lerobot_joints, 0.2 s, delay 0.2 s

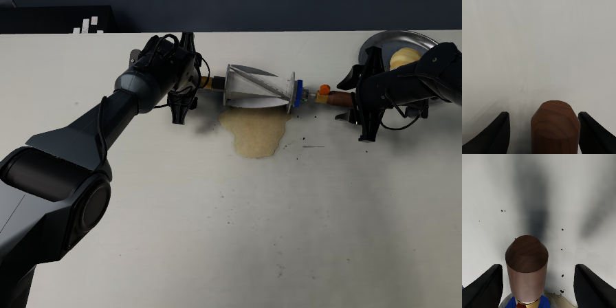R joints 12 129 -89 40 35 67, 513 -197 42, 41 37 -84, -91 13 -39, 53. L joints -14 145 -120 12 40 -111, 573 100 26, 52 -5 -85, 84 -13 52, 53. Camera 66 22 640, 49 -1 -87, -1 -100 0
{"right_j1.pos": 12.4, "right_j2.pos": 129.5, "right_j3.pos": -88.7, "right_j4.pos": 39.7, "right_j5.pos": 35.0, "right_j6.pos": 67.0, "right_grip.pos": 53, "left_j1.pos": -14.0, "left_j2.pos": 144.7, "left_j3.pos": -119.7, "left_j4.pos": 11.7, "left_j5.pos": 40.3, "left_j6.pos": -111.2, "left_grip.pos": 53}

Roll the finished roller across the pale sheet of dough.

{"right_j1.pos": 12.4, "right_j2.pos": 128.6, "right_j3.pos": -88.8, "right_j4.pos": 39.0, "right_j5.pos": 35.6, "right_j6.pos": 67.8, "right_grip.pos": 54, "left_j1.pos": -14.0, "left_j2.pos": 143.8, "left_j3.pos": -119.7, "left_j4.pos": 11.6, "left_j5.pos": 40.7, "left_j6.pos": -111.0, "left_grip.pos": 55}
